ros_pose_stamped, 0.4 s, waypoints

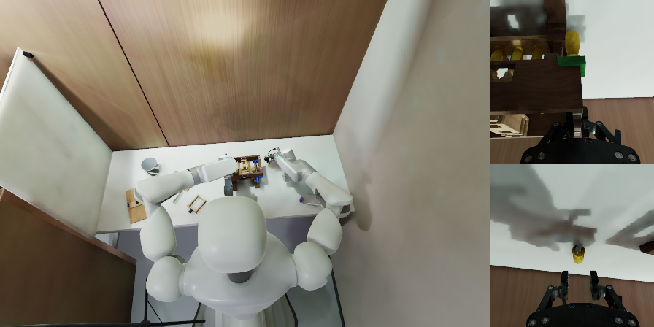R 658 -194 51, 55 27 -79, -45 89 -1, 28. L 561 38 140, 51 1 -86, 1 100 2, 9. Camera -136 -29 1298, 52 -2 -85, -7 -100 -3
right_pose: {position: {x: 0.6579, y: -0.1942, z: 0.0511}, orientation: {x: -0.220, y: 0.919, z: 0.073, w: 0.319}}
right_gripper: {position: 0.0278}
left_pose: {position: {x: 0.5609, y: 0.0376, z: 0.1403}, orientation: {x: 0.008, y: 0.965, z: 0.006, w: 0.262}}
left_gripper: {position: 0.0086}

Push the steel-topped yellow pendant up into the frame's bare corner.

right_pose: {position: {x: 0.6785, y: -0.1832, z: 0.0177}, orientation: {x: -0.230, y: 0.915, z: 0.059, w: 0.326}}
right_gripper: {position: 0.0285}
left_pose: {position: {x: 0.5609, y: 0.0379, z: 0.1403}, orientation: {x: 0.008, y: 0.965, z: 0.006, w: 0.261}}
left_gripper: {position: 0.0000}
